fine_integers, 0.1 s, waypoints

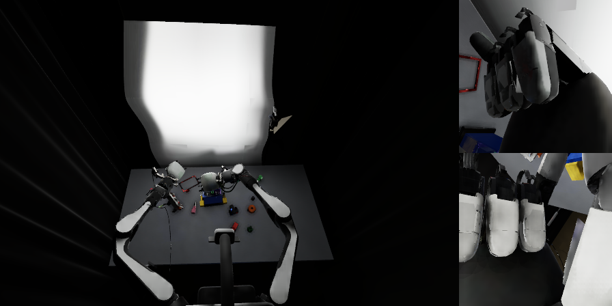R 524 52 162, 1 2 -100, 12 -99 -2, 19, tips 32 97 74, 33 52 79, 25 75 10, 40 75 -2, 55 74 -17. L 632 299 107, 15 -3 -99, 85 -50 15, 47, tips 33 -110 72, 34 -36 75, 16 -73 11, 30 -72 -4, 44 -72 -18. Camera -43 -9 1192, 62 -3 -79, -2 -100 3
52450,5160,16157,-31120,-1833,-102,1865,3153,9682,7351,3287,5212,7861,2490,7492,995,4004,7465,-175,5513,7421,-1734,63175,29924,10710,26327,15069,1811,4718,3323,-10971,7161,3419,-3616,7457,1625,-7284,1096,3038,-7241,-363,4382,-7183,-1781

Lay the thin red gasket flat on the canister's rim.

52446,5155,16143,-31145,-1894,-91,2506,3168,9516,7309,3285,5313,7825,2492,7492,998,4004,7465,-175,5513,7420,-1735,63652,29155,10875,27153,13962,2863,4489,3313,-11024,7170,3415,-3574,7468,1627,-7284,1097,3043,-7241,-359,4382,-7183,-1781
